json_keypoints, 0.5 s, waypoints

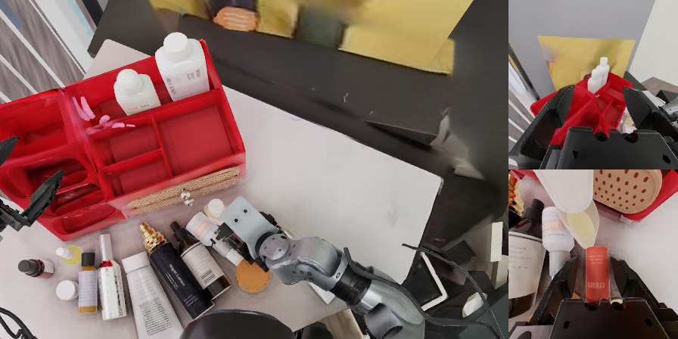R 263 32 22, 39 45 -80, 75 -66 0, 47. L 281 289 315, 85 -53 -8, -53 -85 2, 71. Camera 119 1 952, 26 2 -97, 7 -100 0
{"right": {"points": [215.5, -21.5, 118.1, 237.6, 54.4, 21.9, 287.6, 10.3, 21.7]}, "left": {"points": [179.2, 352.0, 324.8, 256.9, 250.3, 316.4, 304.7, 327.2, 314.5]}}

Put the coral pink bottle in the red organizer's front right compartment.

{"right": {"points": [216.1, -21.5, 115.9, 256.2, 39.1, 19.9, 271.2, 25.9, 19.9]}, "left": {"points": [179.3, 351.8, 324.8, 256.8, 249.9, 316.5, 304.8, 327.2, 314.5]}}
